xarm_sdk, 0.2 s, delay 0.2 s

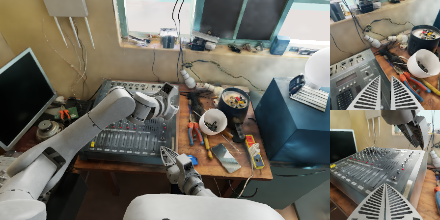R 458 43 117, 80 51 -30, 54 -84 0, 0. L 632 8 206, 66 -32 -67, -52 -85 -11, 23. Camera 1 36 888, 66 1 -75, 5 -100 3
right.set_servo_cartesian([458.1, 43.2, 117.5, 179.9, -72.6, 32.6])
right.set_gripper_position(0)
left.set_servo_cartesian([631.7, 8.4, 205.7, -170.9, -46.9, -38.3])
left.set_gripper_position(161)

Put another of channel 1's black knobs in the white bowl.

right.set_servo_cartesian([456.9, 43.2, 114.6, 180.5, -72.0, 32.1])
left.set_servo_cartesian([637.2, 76.0, 209.5, -174.0, -47.2, -29.4])
left.set_gripper_position(171)
